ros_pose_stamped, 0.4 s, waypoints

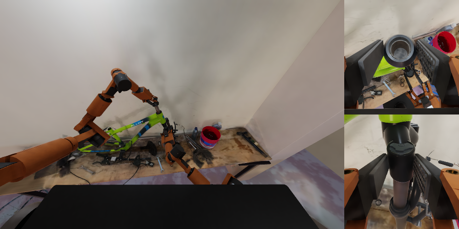R 578 43 418, 93 11 -36, 21 -95 25, 32. L 642 125 642, 48 -34 -81, -25 -94 24, 44. Base. Camera 53 0 1054, 75 -1 -66, 0 -100 1
right_pose: {position: {x: 0.5779, y: 0.0429, z: 0.4175}, orientation: {x: 0.809, y: 0.160, z: 0.564, w: 0.042}}
right_gripper: {position: 0.0320}
left_pose: {position: {x: 0.6419, y: 0.1254, z: 0.6418}, orientation: {x: 0.947, y: -0.089, z: 0.269, w: 0.154}}
left_gripper: {position: 0.0440}
base: {forward: 0.0000, left: 0.0000, turn_left: 0.000}

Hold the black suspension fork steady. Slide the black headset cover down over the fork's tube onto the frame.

right_pose: {position: {x: 0.5780, y: 0.0428, z: 0.4175}, orientation: {x: 0.810, y: 0.159, z: 0.563, w: 0.043}}
right_gripper: {position: 0.0231}
left_pose: {position: {x: 0.6422, y: 0.1196, z: 0.6169}, orientation: {x: 0.947, y: -0.088, z: 0.269, w: 0.154}}
left_gripper: {position: 0.0330}
